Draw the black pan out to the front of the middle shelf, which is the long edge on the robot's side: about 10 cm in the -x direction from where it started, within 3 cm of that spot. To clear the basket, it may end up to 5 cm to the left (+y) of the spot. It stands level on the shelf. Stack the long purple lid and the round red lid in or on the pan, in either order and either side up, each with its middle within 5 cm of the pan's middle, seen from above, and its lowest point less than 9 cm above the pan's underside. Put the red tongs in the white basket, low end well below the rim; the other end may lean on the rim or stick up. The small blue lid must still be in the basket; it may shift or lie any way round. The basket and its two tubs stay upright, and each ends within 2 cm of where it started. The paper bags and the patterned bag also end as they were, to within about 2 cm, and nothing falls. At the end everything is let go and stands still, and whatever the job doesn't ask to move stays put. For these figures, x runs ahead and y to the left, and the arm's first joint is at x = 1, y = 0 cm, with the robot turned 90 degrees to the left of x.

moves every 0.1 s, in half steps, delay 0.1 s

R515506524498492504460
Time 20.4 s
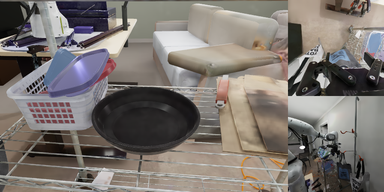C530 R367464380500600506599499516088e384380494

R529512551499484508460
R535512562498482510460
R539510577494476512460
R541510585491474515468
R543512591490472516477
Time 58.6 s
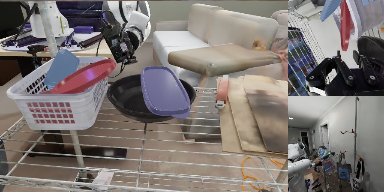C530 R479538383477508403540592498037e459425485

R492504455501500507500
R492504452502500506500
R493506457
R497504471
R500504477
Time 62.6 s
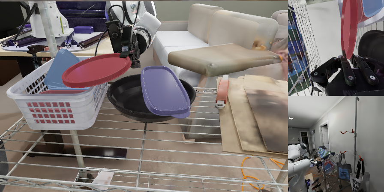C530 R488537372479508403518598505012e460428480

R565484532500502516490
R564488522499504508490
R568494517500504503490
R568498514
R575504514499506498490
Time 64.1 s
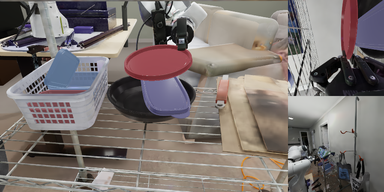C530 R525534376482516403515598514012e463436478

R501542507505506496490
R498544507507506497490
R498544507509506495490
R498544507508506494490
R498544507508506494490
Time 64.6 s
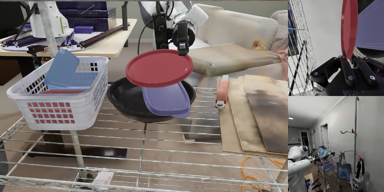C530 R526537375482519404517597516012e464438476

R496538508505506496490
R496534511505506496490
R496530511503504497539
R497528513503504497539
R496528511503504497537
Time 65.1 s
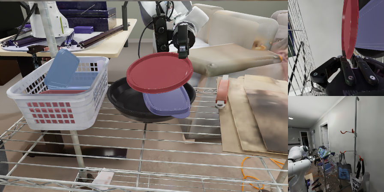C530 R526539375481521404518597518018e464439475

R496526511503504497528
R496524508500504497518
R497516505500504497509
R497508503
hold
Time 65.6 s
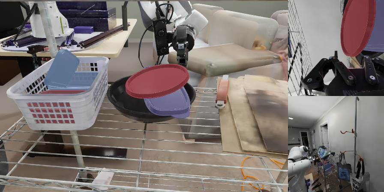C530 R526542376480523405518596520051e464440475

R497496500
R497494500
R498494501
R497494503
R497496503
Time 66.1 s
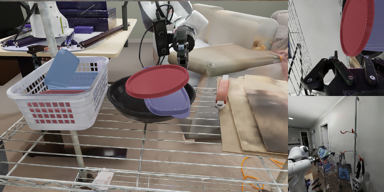C530 R526543376480523405519596520051e464441475

R497496503
R498496501
hold
hold
R510502515
R522506531
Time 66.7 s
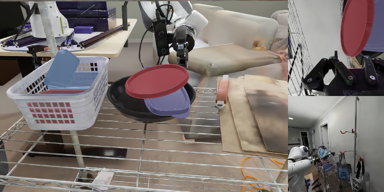C530 R526542376480523405520596519051e464441475

R534510545
R542514551
R542512546503492513500
R540512537506486523500
R537506527509480534500
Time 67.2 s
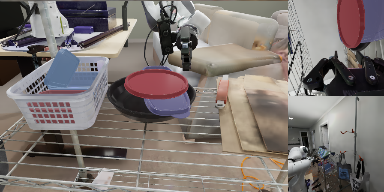C530 R531544384481524405519596520051e465442477

R535500518513476541500
R538498515515470544500
R541496516518466545500
R542494517519464546500
R538494521522466546500
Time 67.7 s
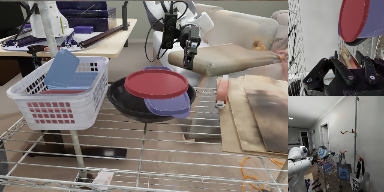C530 R537544388487527405494596528051e465442478

R533494522523466548500
R530494522523466548500
R529496520525464547500
R528498521525464547500
R532502523525464547506
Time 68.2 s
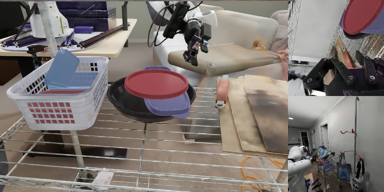C530 R544543392495535406464587534051e464438477

R534504526522464546506
R541512528522464546500
R548518531522464546500
R555524530524464545500
R558528530524466545500
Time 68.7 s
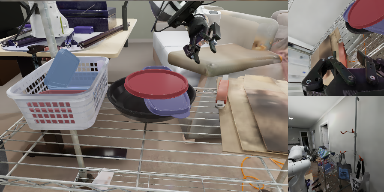C530 R551544397500545411435568534057e463436474

R561532528524466545500
R565538527522466544500
R568542527522464544500
R567544526521466542500
R555538517517474530500
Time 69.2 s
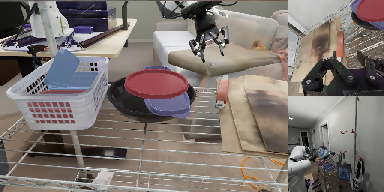C530 R559547403501556417414543528057e463439471

R551536513514476527500
R547534511513476526500
R544532510513478526500
R538526508509482521500
R531524503507484518500
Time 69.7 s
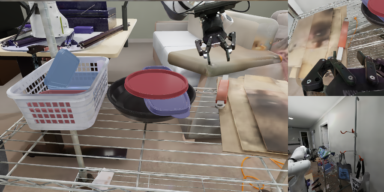C530 R566551406501564423406526520057e464446469

R527524499505486516500
R524524498505488516500
R523526497505488516500
R524526498505488516500
R522522498504488512500
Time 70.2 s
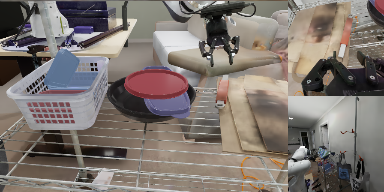C530 R569554406500566425403517516057e465452467

R520518499503490507500
R516512500502492506500
R513510503501494504500
R511508504501494504500
R510508502501494504500
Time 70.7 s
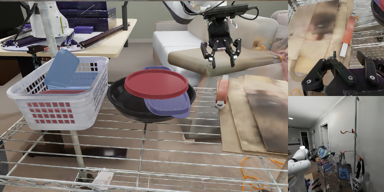C530 R571555405500567426402514513057e465456467

R508506504
R507504502
R504502502
hold
hold
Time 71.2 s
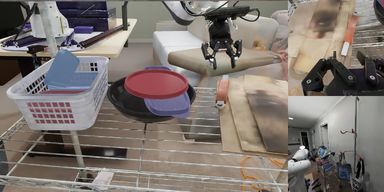C530 R572557405500568427401512511057e465458467

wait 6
R495500497499504498500
R492502493497506500500
R491504489497508500500
R493508485496508498500
R497520474496506498500
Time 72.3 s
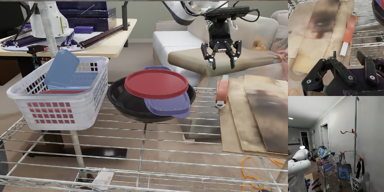C530 R571557405498568426401511513057e465459467

R498530463496504498500
R499526467
R502528465
R504526466
R506522469
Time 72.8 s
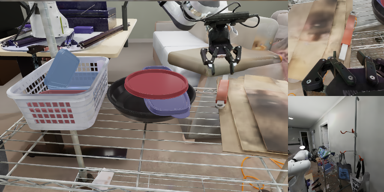C530 R569561401496567425402512515057e465464466

R506520469
R506518472
R505514478
R500510487500504497493
R495506494500508497493
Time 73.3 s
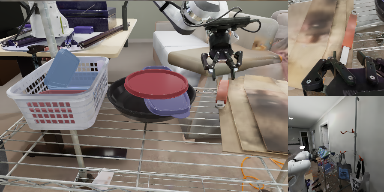C530 R569564397496567425402512515056e465470465

R490502498499510498489
R487500500499512498494
R490500500499510498500
R496500501497508497500
R499502498497506497500
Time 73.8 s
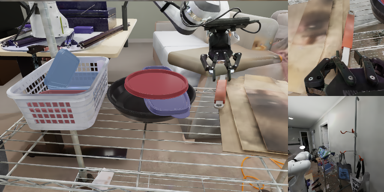C530 R568564397492567426403511520044e464471465

hold
hold
hold
hold
R500500500500502497460
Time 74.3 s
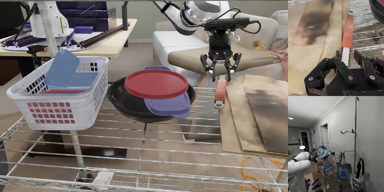C530 R567564397492566426403512521044e464473465

R500500500500500497460
R500498500499500498460
R500498500500500500470
R500500500500500500470
R500500500500500500470
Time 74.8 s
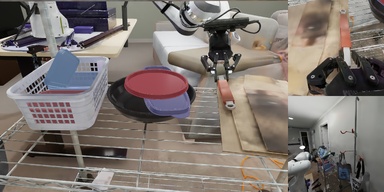C530 R567564397492566426403513522031e464472466

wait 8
R500474503496498501490
R501450504494498502490
R499422506490498503490
R495400507488500504490
R472392510488500507490
R449392516491498508490
R420410519496496508490
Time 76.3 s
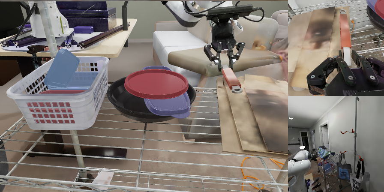C530 R569553399492563423403514521031e465463467

R397426522499496508490
R382438523505494509490
R401456518505494506490
R399462518508492504490
R396464517508492504490
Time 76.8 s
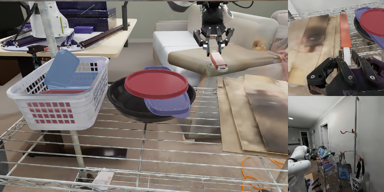C530 R558543404490563423403509520031e462439468

R388462521510492502490
R409466515508492501490
R406464517508492501490
R400466517508492501490
R391468518510492502490
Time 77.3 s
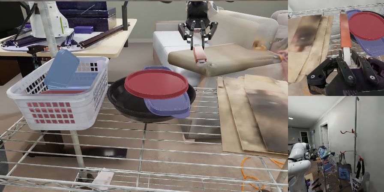C530 R544539407490566425402506518031e456422468

R410472513508492501490
R408474513508492501490
R402474512507492499490
R392476513506492501490
R412478509506494501490
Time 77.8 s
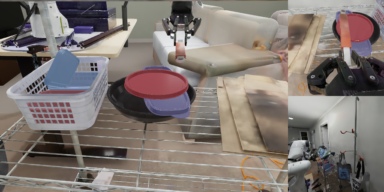C530 R529536409491568427401503516031e448411468

R408480507506494501490
R405482507506494498490
R394486506506494498490
R413486504506494498490
R410486506506494498490
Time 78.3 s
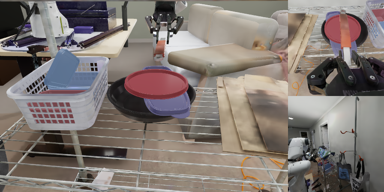C530 R514535411491569428401501514031e441403468

R407484506504494499490
R395486507504494499490
R415486507506496498490
R412486509506496498490
R408486507507496499490
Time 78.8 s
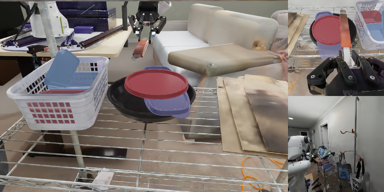C530 R499535411491569428401499512031e434396469

R397488509507494499490
R417488508506496498490
R412486509506496498490
R409486509506494498490
R401488511506494498490
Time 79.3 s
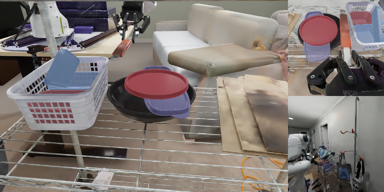C530 R484535411491569429401497510031e426391470

R421488510507496497490
R426488511509498498490
R434488510510498497490
R436490510510498497490
R439492508509498495490
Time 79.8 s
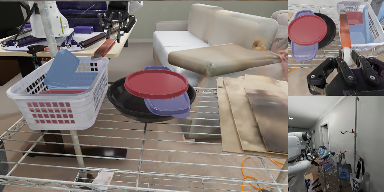C530 R473534412490571430401496510031e420388470

R449492507507498497490
R461496503516504495490
R472498500521510494490
R480498498521510494490
R486500496523510497490
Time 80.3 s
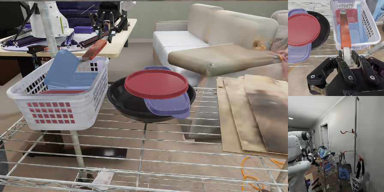C530 R466535411489574434401497513031e416386470

R492500496526512497490
R498500494526510497490
R501500492525510495490
R502500493519506495490
R501500494517504496490
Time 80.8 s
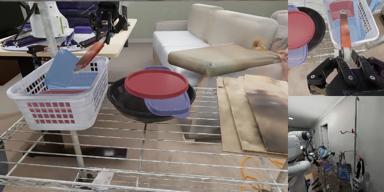C530 R465536410485581444402497522031e414386468

R502500499513500497490
R503500500510498497490
R501498502509496498490
R501498502507496499490
R501498502507496499490
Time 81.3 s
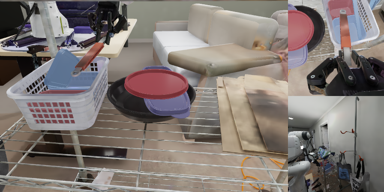C530 R465536409485583447403497524031e414386467

hold
hold
R500496500
R498496501
R498496501
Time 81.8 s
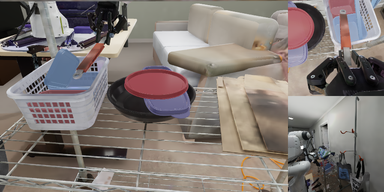C530 R465536409486585449403497522031e413386467

R497498503
R497498503
R497500503
R495500504
R495500504500502500518
R497500503500502500518
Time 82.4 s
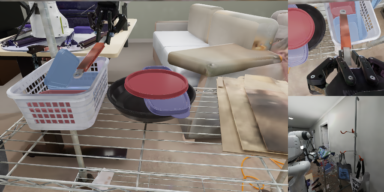C530 R465536409486585449402497522031e413386467

R498500501500500500518
R500500500500500500510
hold
hold
hold
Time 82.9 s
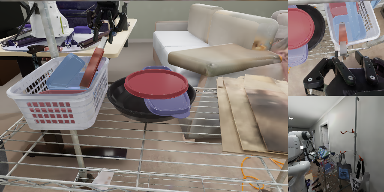C530 R465536409486585449403497522049e413386467

hold
hold
hold
hold
hold
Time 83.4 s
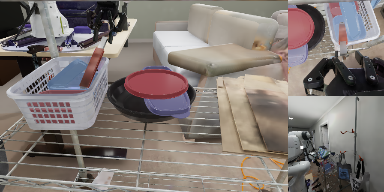C530 R465536409486585449403497522049e413386468

R504502517
R508502535
R512500552
R512498560
R510494554
R503490536494502499500
R500488528493504501500
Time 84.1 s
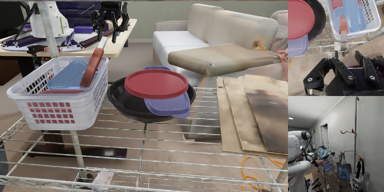C530 R467537418487586451402496520049e413385469

R499488524493506501500
R499488524494506499500
R500488523494506499500
R499488521492506499500
R498488523492506499500
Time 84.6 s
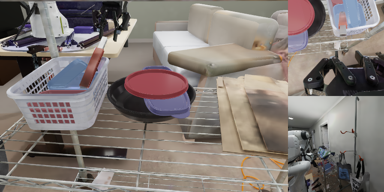C530 R467536422487587452402496520049e412385471

R498488520493504501500
R499488514494504499500
R499488508494504499500
R498490504493504501500
R498492504493504501500
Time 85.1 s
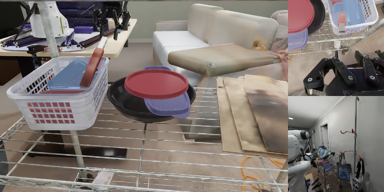C530 R467536424487586451402496520049e411384472

R498492504493504501500
R498492504494504499500
R500492503494504499500
R500494503
hold
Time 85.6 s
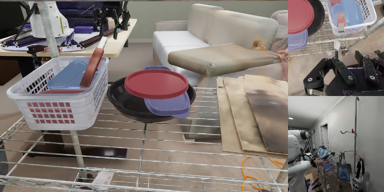C530 R467535425486585450402497521049e411384472

hold
hold
hold
hold
hold
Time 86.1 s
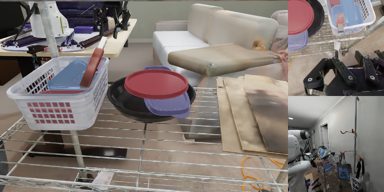C530 R467535425486585449403497522049e411384473

hold
hold
hold
hold
hold
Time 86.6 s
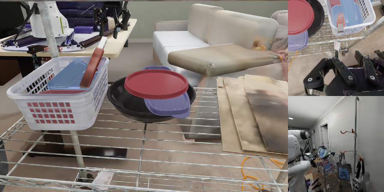C530 R467535425486585449403497522049e411384473

hold
hold
hold
hold
hold
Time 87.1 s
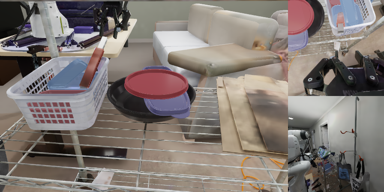C530 R467535425486585449403497522049e411384473

done
